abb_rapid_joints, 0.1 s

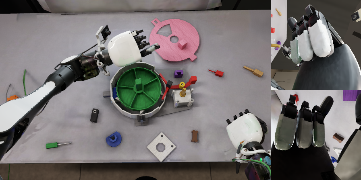R joints -89 -42 29 41 72 -119, 269 -339 58, 4 -18 -98, -97 -24 0, 39, tips 32 102 74, 36 41 79, 25 72 2, 41 69 -11, 56 66 -23. L joints 35 -89 106 42 -69 48, 542 -4 136, 7 -64 -77, 8 -76 64, 74, tips 24 -124 76, 30 -27 86, 11 -76 7, 25 -76 -5, 41 -76 -18. Camera 149 -4 856, 33 4 -94, 1 -100 -3
T_ROB_R: MoveAbsJ [-88.6,-41.8,28.8,40.6,72.0,-119.0], vmax, fine, tool0;
T_ROB_R: g_MoveTo 38.6;
T_ROB_R: Set_thumb [32.3,101.9,73.7];
T_ROB_R: Set_index [36.4,40.8,79.5];
T_ROB_R: Set_middle [25.0,71.8,1.7];
T_ROB_R: Set_ring [40.6,68.6,-10.6];
T_ROB_R: Set_little [56.1,65.7,-22.8];
T_ROB_L: MoveAbsJ [35.2,-88.6,105.6,42.5,-68.9,47.8], vmax, fine, tool0;
T_ROB_L: g_MoveTo 73.9;
T_ROB_L: Set_thumb [24.4,-124.0,75.9];
T_ROB_L: Set_index [29.7,-27.2,85.6];
T_ROB_L: Set_middle [10.8,-76.4,7.1];
T_ROB_L: Set_ring [25.3,-76.4,-5.0];
T_ROB_L: Set_little [40.6,-76.1,-17.7];

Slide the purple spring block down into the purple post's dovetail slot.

T_ROB_R: MoveAbsJ [-89.5,-43.3,28.4,42.9,74.4,-119.2], vmax, fine, tool0;
T_ROB_R: g_MoveTo 45.5;
T_ROB_R: Set_thumb [32.3,101.5,73.7];
T_ROB_R: Set_index [36.4,41.2,79.3];
T_ROB_L: g_MoveTo 80.0;
T_ROB_L: Set_thumb [24.6,-123.3,75.9];
T_ROB_L: Set_index [29.8,-28.0,85.5];
